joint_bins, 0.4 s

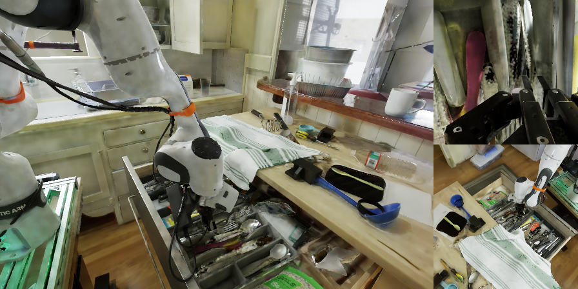R joints -29 30 11 -134 31 163 -45, 478 -131 -141, 10 22 -97, 7 97 23, 13. Camera 273 -598 417, 40 80 -45, 90 -43 4

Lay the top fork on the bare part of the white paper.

126 132 129 129 128 131 127 38
